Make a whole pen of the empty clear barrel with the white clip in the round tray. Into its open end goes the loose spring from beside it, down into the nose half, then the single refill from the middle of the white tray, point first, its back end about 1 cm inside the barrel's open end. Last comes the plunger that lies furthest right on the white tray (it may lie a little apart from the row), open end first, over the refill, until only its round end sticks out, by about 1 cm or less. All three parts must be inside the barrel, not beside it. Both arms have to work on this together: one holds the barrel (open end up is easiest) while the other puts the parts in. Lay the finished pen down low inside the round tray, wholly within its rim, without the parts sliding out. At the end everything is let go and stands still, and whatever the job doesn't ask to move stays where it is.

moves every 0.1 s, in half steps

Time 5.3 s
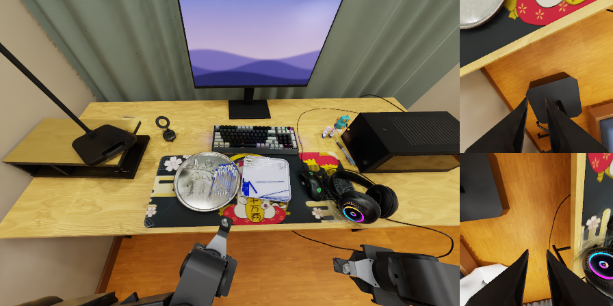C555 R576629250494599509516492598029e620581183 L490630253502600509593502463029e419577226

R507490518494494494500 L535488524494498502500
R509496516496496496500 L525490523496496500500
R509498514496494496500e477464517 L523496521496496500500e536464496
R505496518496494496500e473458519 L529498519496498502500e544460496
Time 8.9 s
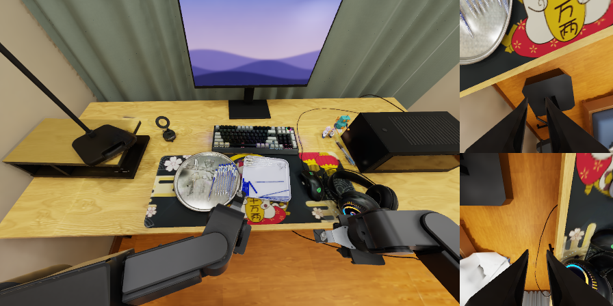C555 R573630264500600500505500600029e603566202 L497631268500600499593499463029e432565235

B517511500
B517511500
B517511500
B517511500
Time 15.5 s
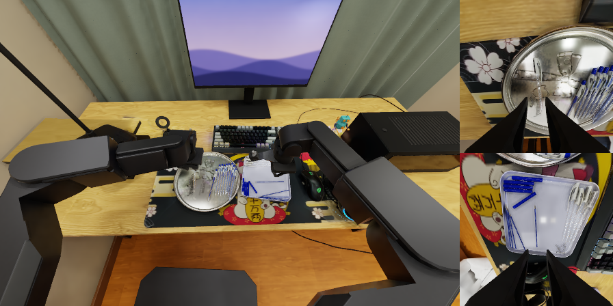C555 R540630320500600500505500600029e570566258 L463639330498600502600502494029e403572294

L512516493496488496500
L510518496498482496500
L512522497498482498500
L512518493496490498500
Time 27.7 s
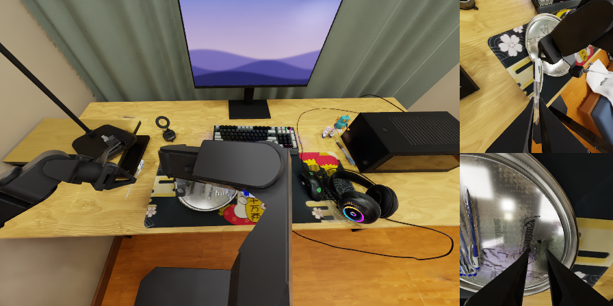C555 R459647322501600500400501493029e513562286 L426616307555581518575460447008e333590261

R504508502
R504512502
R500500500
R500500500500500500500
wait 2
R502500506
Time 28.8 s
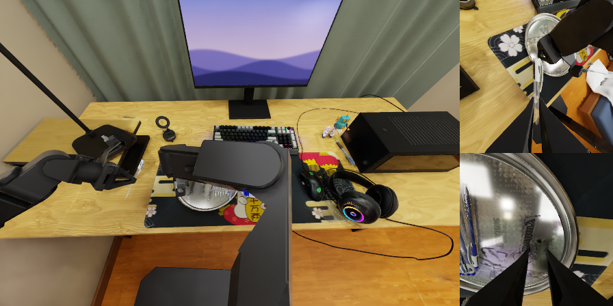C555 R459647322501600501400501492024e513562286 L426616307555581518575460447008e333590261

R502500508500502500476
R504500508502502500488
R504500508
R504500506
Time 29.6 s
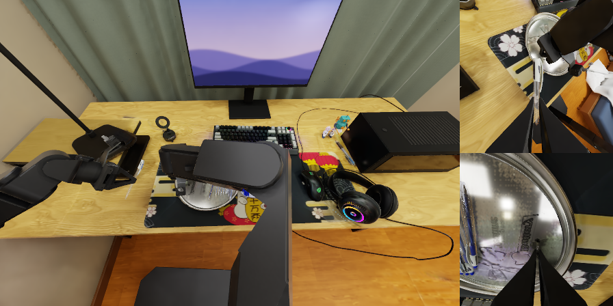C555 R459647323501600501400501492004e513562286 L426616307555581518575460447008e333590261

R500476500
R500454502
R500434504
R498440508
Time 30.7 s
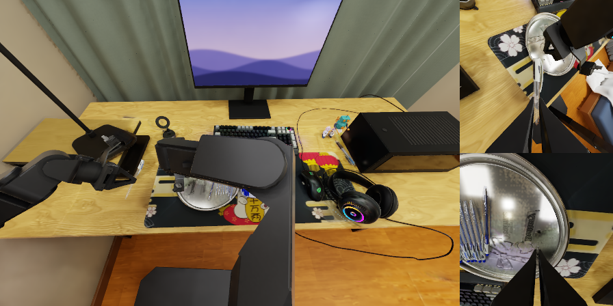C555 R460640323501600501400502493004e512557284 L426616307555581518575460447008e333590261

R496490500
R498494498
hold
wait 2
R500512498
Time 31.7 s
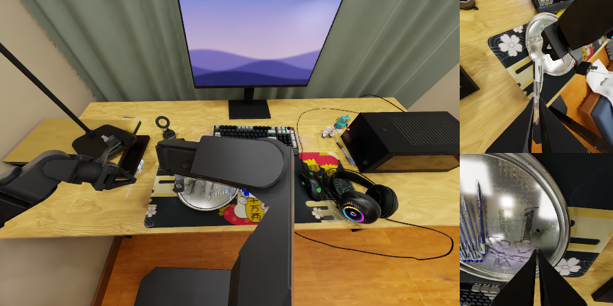C555 R459642324501600503400501492004e513559285 L426616307555581518575460447008e333590261

R502532492
R502526496
R502528496
R502530496
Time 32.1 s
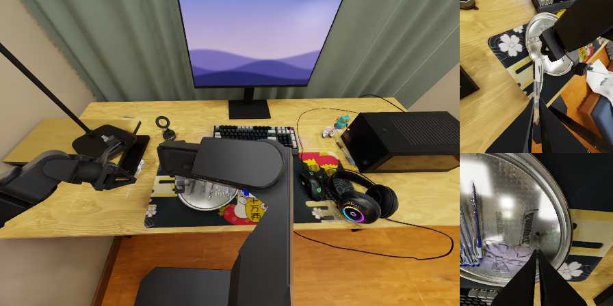C555 R459644324501600503400501492004e513560285 L426616307555581518575460447008e333590261

R502526496498500498512e504524510
R502522496498500498512e504520508
R500518494496500500509
R500514494
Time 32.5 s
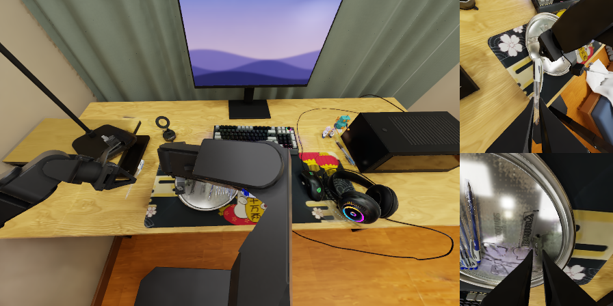C555 R459645324501600503400502493015e513562286 L426616307555581518575460447008e333590261

R500514496
R500512496
R502510496
R500504502
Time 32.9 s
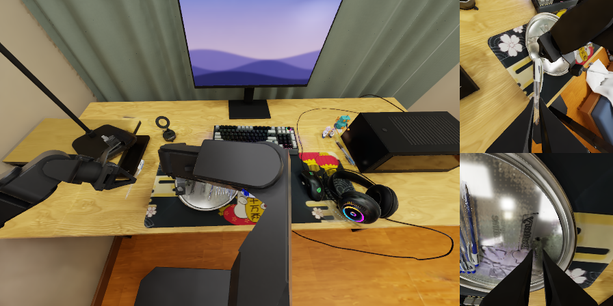C555 R459646323501600501400501493015e513563286 L426616307555581518575460447008e333590261

R500500508
R501498512
R501494518
R501496514
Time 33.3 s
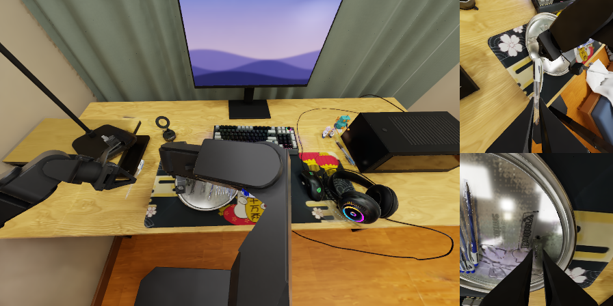C555 R459646324501600500400501493015e513563286 L426616307555581518575460447008e333590261

R500496510
R500496508
R500498508
R500496508
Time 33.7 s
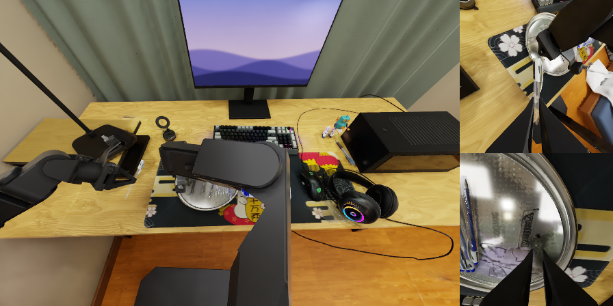C555 R459646324501600500400501493015e512563287 L426616307555581518575460447008e333590261

R500496506
R500496504
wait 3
R500500504
R502500508
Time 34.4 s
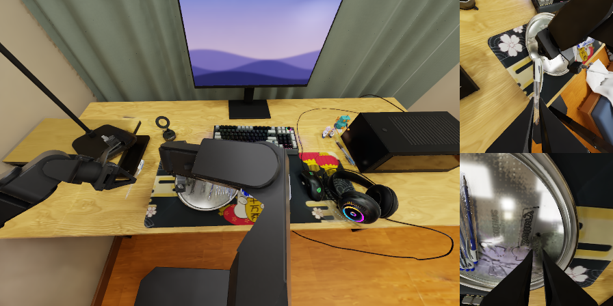C555 R459646325501600501400501493015e512563287 L426616307555581518575460447008e333590261

R502500508
R502500506
R500504502
R500506500
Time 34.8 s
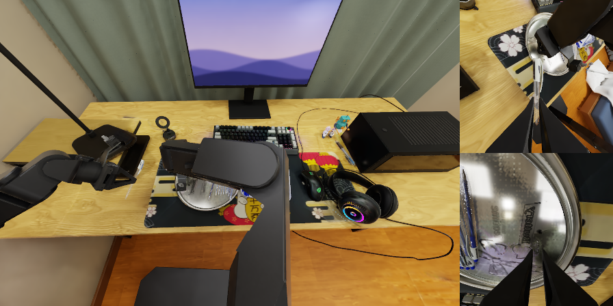C555 R460646326501600501400502493015e511563287 L426616307555581518575460447008e333590261

R498506500
R498510500
R500512498e506516506
R500516498e508520508
R498518492
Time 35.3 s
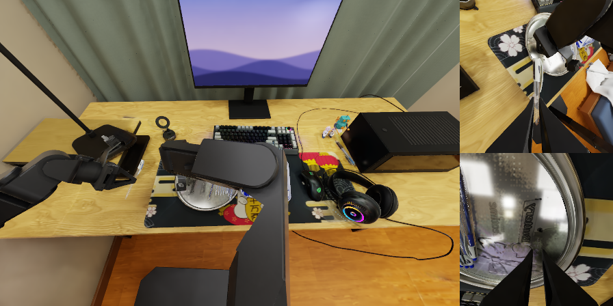C555 R459647327502600503400503493015e511564287 L426616307555581518575460447008e333590261

R500500500500500500500
R500500500
hold
hold
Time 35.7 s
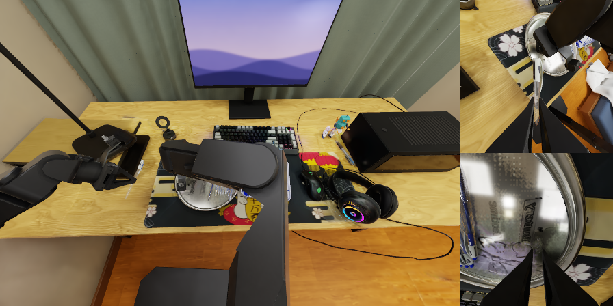C555 R459647328502600503400503493015e511564287 L426616307555581518575460447008e333590261

hold
R498500498500500502491
R498500498500500502491
R500500498498500500495
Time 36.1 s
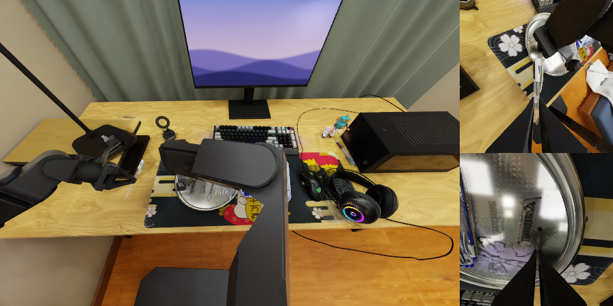C555 R459646327502600503400502493003e511564287 L426616307555581518575460447008e333590261

hold
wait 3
R500498500
R500486500
R500476500
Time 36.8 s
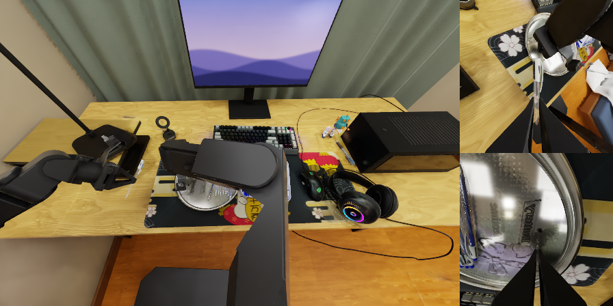C555 R459646327502600501400502493003e511564287 L426616307555581518575460447008e333590261

R500456502
R500436504
R500444508506500502500
R500470508
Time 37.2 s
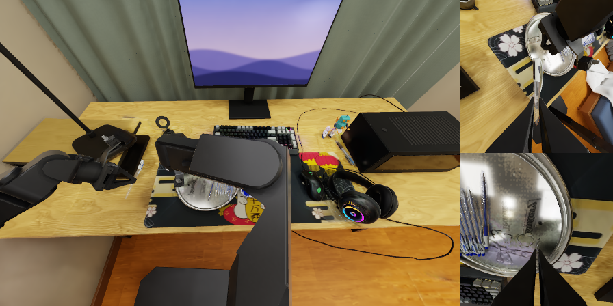C555 R459639327503600502400503493003e511560285 L426616307555581518575460447008e333590261

R500490502
R500492500
R500492500
R500492500
R500494500
R500494500
R500494500
R500494500
R500494500
R502496500
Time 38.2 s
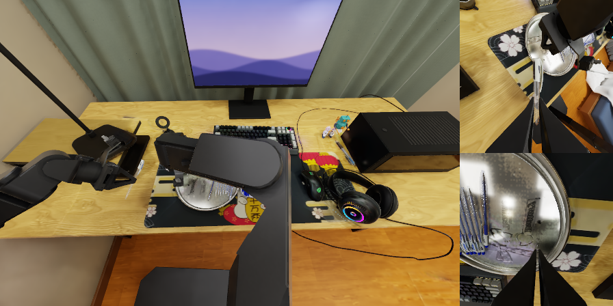C555 R459639327502600503400502493003e511559285 L426616307555581518575460447008e333590261

hold
hold
hold
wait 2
R504470498508498504500 L508496502502504498493
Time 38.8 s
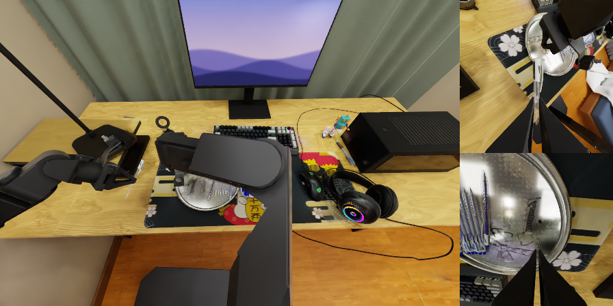C555 R459638328502600504400502493003e513558284 L426616307556581518575460447008e333590261

R508440498516498509500 L516492503504506494493
R514418493519496513500 L520490507504506492493
R510444494512498509500 L518492505502506494493
R510452490512496505500 L520492507502506494493
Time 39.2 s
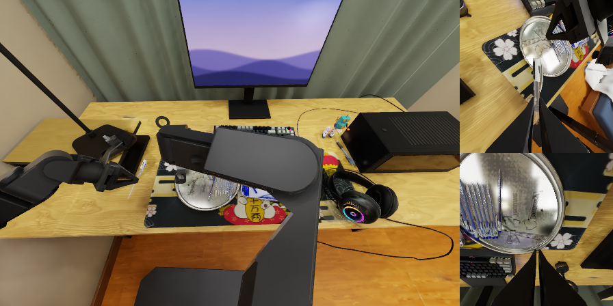C555 R462625328494599515400496492003e522552280 L428615307559579518571460442008e333591262

R510448490518492507500 L523490511504506492493
R514426489522492509500 L525488511504506492493
R518444493516496505500 L516492509502504494493
R516450493516496505500 L519490511502504494493e511520516
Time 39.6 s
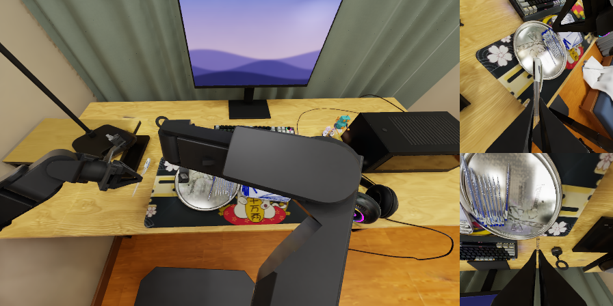C555 R464613327489595527401491488003e530547275 L432614307563576517567459438008e335593263

R514446491520492505500 L521490513502506492493e513524517
R520428491524492507500 L527488513504508490493
R518448497518496505500 L517492511502504494493
R514454497518496505500 L517490513502504492493
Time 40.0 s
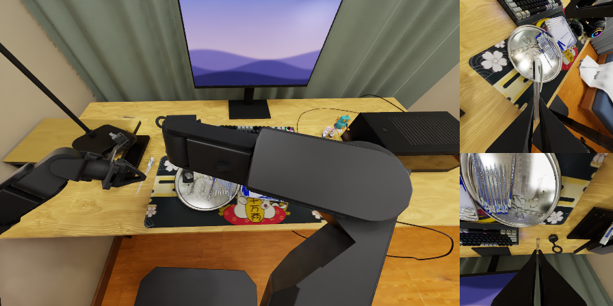C555 R468602326483590539402488484003e538544269 L435613308567573515562458434008e336596265

R516448497522492507500 L523488513504506490493
R520430495526492509500 L525488515504506492493
R528424499529496511500 L527488513504506492493
R522430497530492509500 L529486515506508490493
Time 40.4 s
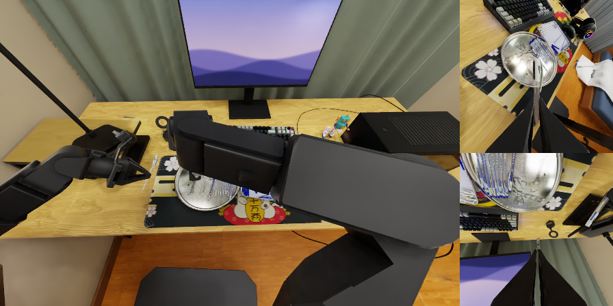C555 R471589326475581554404485478003e546542263 L439611309571569514555457429008e338597267

R516448495524492505500 L523490515504506490493
R520446499528494509500 L525490517504506490493
R520438503534492510500 L531486517505510488493
R522440499537490512500 L535484518507510488493e525526525
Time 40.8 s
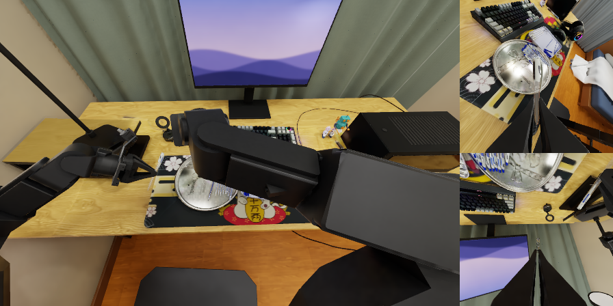C555 R475577327467565568406484470003e555544257 L444609310577563512547457423008e340600270

R522444503539492512500 L533486519505510488493
R512462501537490512500 L535484516505510486493
R508476504535490512500 L533486519505510488493
R506496506533490513500 L533484519505510488493
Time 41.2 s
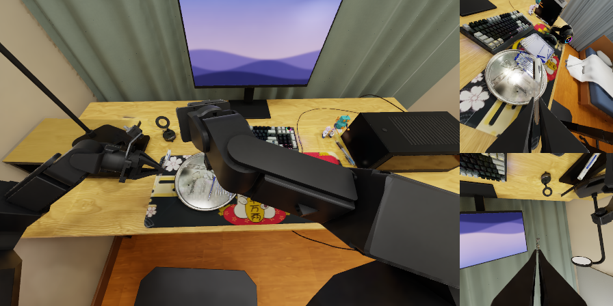C555 R478565328457538582410485459003e564549253 L451606311582556507536457417008e344603274

R504510508530492511500 L535486520505508486493
R498518506530490511500 L533486519505508486493
R494520504531490513500 L533488517505510488493
R492536500527492511500 L533486519505510488493
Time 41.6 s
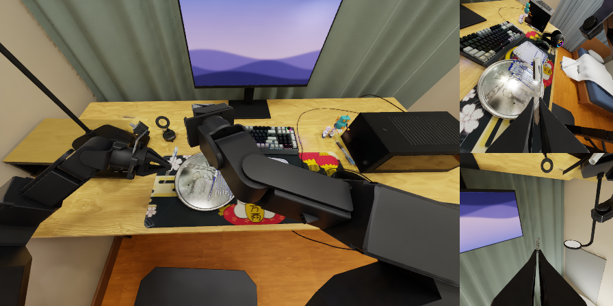C555 R478564329450512586414488451003e569557255 L457604312587549503526459412008e349606277

R486548497526492509500 L535484520505510488493
R479552489514492503500 L533486521505510488493
R483560487 L531486521505508488493
R492536492 L521492519502504492493
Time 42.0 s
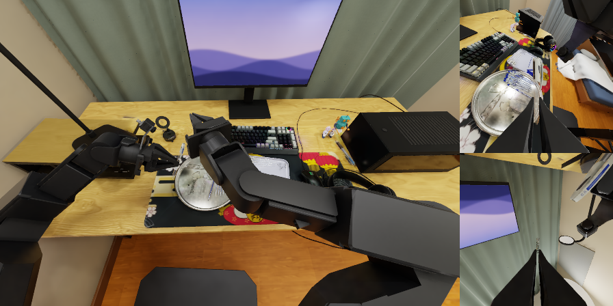C555 R475569327447501585416490447003e570563258 L463602314591542498516462409008e354608281

R492528496 L517494517500502494493
R494528498 L519492515502502494493
R492530498 L521492513502502494493
R490530496 L521492511500502496493
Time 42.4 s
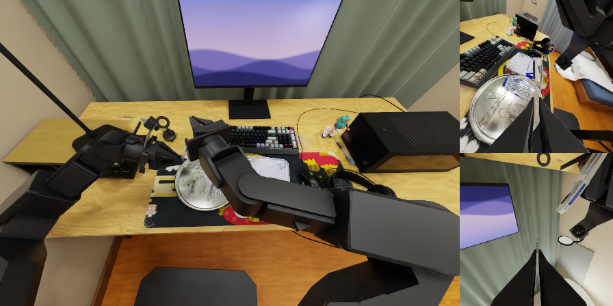C555 R475570327447501585416490447003e570564258 L465601315592539496512463408008e356609282

R492526498 L515492511500502496493
R490528496 L509494512e514512507
R490532496 L504496510e510510506
R488534497 L504498508
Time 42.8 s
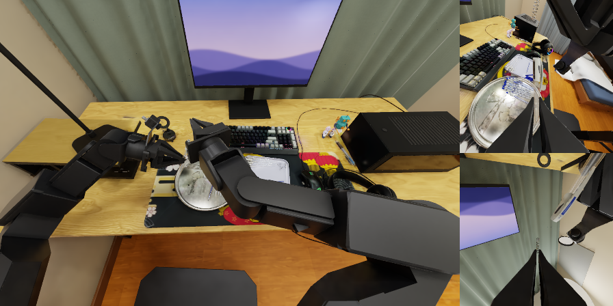C555 R475572326447501585415490448003e570565258 L466600315592538496511464407008e358611283

R488528497 L504498508
R488522499 L504498508
R488520499 L504496506
R488520501 L502496502
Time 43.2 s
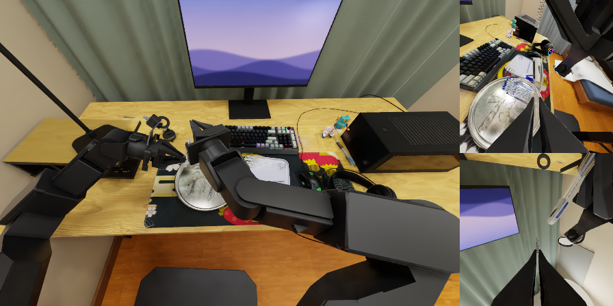C555 R475573326447501585415490448003e570565259 L467600316592538496511463408008e359611283

R490520500
R490520500
R492514500
R496506498
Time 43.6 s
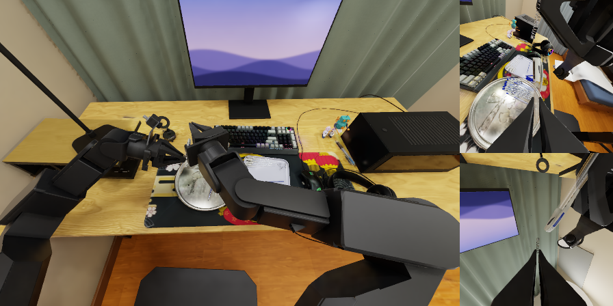C555 R474575326447502585416490447003e569566259 L467600316593538496511463408008e359611283

hold
hold
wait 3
R502502500
R504504498
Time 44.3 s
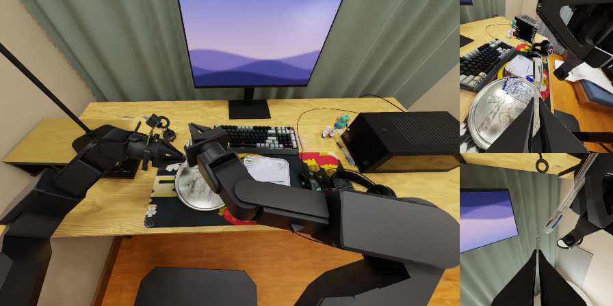C555 R474575326446503584416490447003e569566260 L467600316593538496511463408008e359611283

R504506496
R502504496
R502504498
R502504498
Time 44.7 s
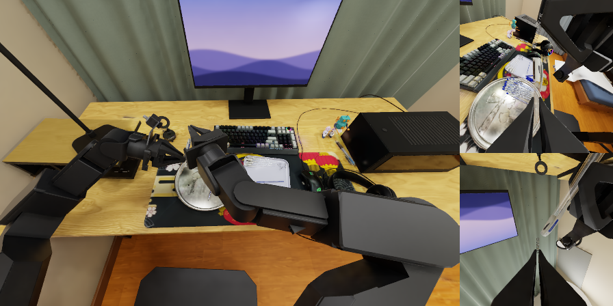C555 R473576325446503584416490447003e569566260 L467600316593538496511463408008e359611283

R500504498
R500504498
R500504498
R500504498
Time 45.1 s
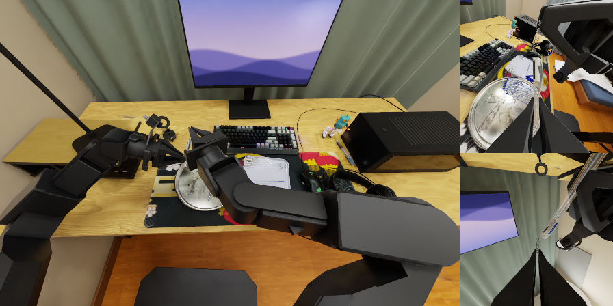C555 R473577325446503584416490447003e569567260 L467600316593538496511463408008e359611283

R500504498
R498502496
R498504496
R496504496
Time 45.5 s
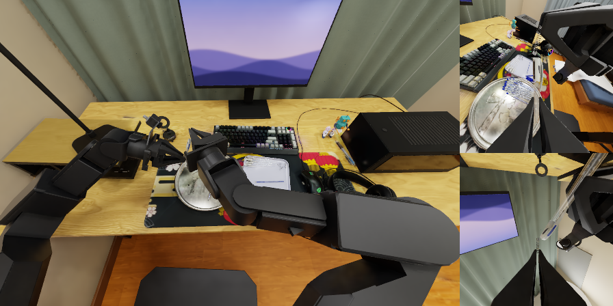C555 R474578324447502585416490447003e569567260 L467600316593538496511463408008e359611283

R496506498
R496506496
R494504496
R492502494
